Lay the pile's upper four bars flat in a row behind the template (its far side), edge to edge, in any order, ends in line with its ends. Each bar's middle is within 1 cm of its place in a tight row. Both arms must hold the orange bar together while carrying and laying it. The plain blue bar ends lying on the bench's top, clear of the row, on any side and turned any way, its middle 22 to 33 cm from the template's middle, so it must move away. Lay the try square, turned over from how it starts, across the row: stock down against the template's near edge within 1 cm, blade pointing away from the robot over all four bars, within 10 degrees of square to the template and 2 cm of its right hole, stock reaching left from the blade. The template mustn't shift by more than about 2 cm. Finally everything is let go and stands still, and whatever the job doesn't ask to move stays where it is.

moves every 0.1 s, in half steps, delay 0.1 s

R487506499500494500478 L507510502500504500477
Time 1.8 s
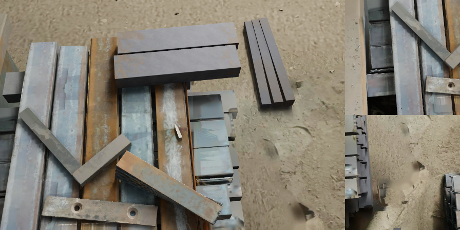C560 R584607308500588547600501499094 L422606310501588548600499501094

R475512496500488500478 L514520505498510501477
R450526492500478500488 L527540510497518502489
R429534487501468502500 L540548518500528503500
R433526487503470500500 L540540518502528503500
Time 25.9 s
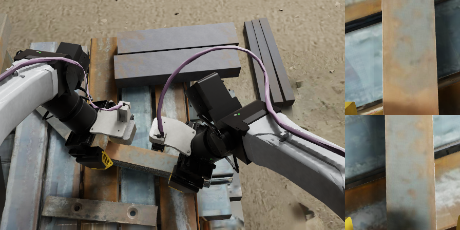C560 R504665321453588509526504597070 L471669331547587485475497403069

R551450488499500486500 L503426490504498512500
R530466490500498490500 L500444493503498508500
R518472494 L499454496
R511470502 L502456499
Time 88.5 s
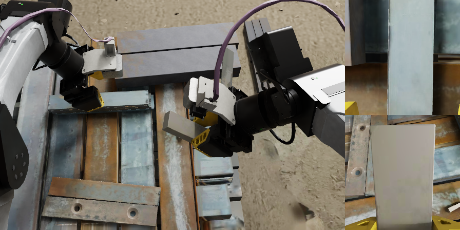C560 R509638322427568506511503599032 L460668364543590504509500400067

L500536493496506498500
L497536492496504498500
L498532497497504500500
L495534496
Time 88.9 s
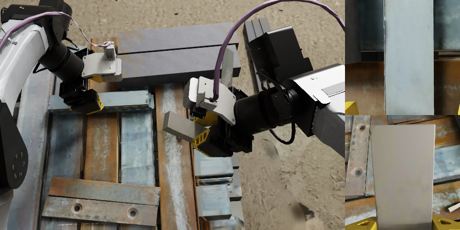C560 R509638322427568506511503599032 L460671364543590503507500400067

L495532496497502502500
L494534495
L495532494
L496526495
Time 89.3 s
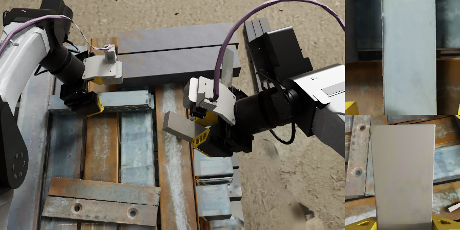C560 R509638322427568506511503599032 L460673364542591503507500400067

L496522495
L496522495
L496520495
L496520495
L495520494
L495518494
L496518495
L497518492
L497518492
L497518492
L495518494
L495518494
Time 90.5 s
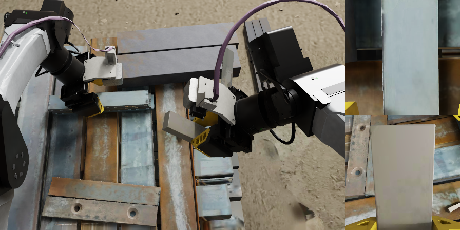C560 R509638322427568506511503599032 L459674364542591503507500400067

L495518494
L498516494
L498516494
L497518492
L495518494
L495516494
L497516492
L497516492
L497518492
L495516494
L495516494
L496514495498502511500
L498512497503504520500
L496512498501504519500
L500508497501502512500
L499504498499500506500
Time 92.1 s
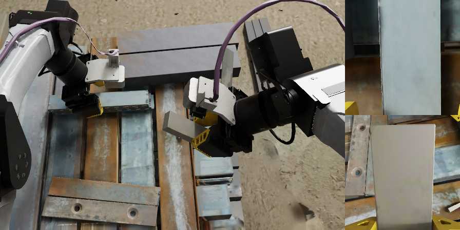C560 R509638322427568506511503599032 L459675364536593503505501400067

L494502499
L494502499
L494502499
L496500498
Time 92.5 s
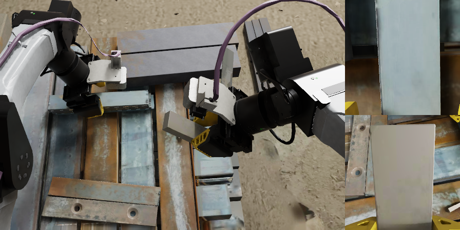C560 R509638322427568506511503599032 L459676364534594503505502400067

L496502498
hold
L497502500500500500460
L499502498500500500460
L499490498500500500460
L497478500500500500461
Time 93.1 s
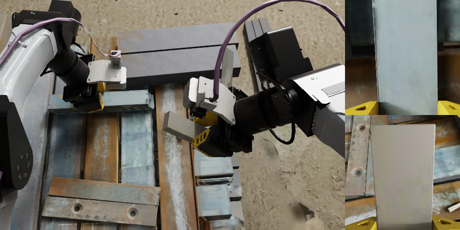C560 R509638322427568506511503599032 L459676364534594503505502400039

L501456487497500500461
L505436476497502500461
L512442449495506496490
L519448424494508495490
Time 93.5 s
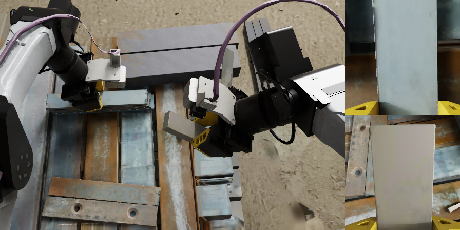C560 R509638322427568506511503599032 L459674362533594501505499400039

L522446425497508492490
L529442432503510490490
L532450439506512488490
L533462429502512486490
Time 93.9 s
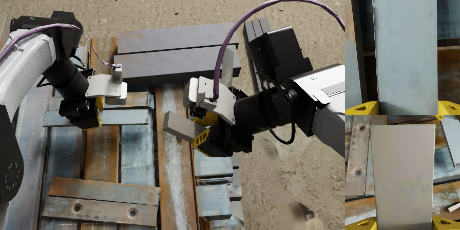C560 R509638322427568506511503599032 L460673349532594491502490400039

L535468422501512484490
L537468421500512483490
L539468425501512482490
L538476430503512483490
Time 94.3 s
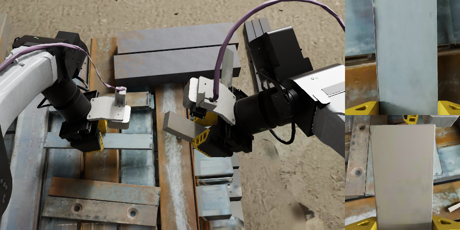C560 R509638322427568506511503599032 L463673335533593484497484401039

L535484440503510488490
L532488449502508489490
L525496470504506492490
L520498483506504495490
